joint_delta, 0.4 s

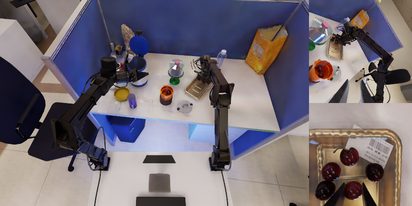R joints 0 144 129 -56 13 40, 558 -325 23, 27 -22 -94, -64 -77 -1, 25. L joints -13 83 74 -12 52 -32, 359 67 316, 32 -92 -21, -52 -36 77, 20. Camera -172 12 916, 52 1 -85, 1 -100 -1

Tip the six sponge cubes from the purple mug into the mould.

R500497570424498498493 L474411355560340543515
